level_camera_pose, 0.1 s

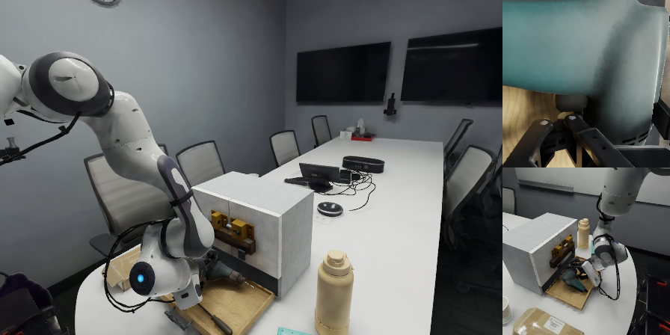R -150 582 697, 29 58 76, 39 -80 46, 67. Camera 664, -1 30 95, 100 3 0
R462646424529558576539420546067

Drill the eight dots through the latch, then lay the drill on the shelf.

R461636421533540585528409532027
